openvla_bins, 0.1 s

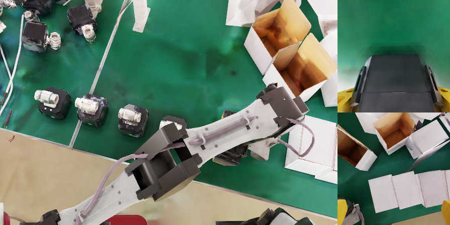R 399 -20 590, 24 -9 97, 87 46 -17, 94. L 130 71 852, -36 26 90, -25 90 -36, 66. Camera 864, 2 -36 -93

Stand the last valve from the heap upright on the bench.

128 128 128 128 128 128 255 128 128 128 128 129 128 134
